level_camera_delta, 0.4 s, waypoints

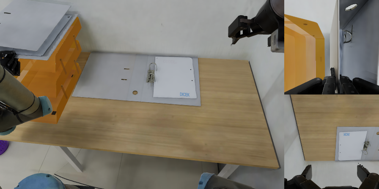R 278 346 448, 5 88 48, -99 0 11, 87. L -534 502 643, 6 -3 100, 0 -100 -3, 5. Camera 774, -4 78 62, 100 5 0

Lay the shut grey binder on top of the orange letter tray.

L500525497499500500495
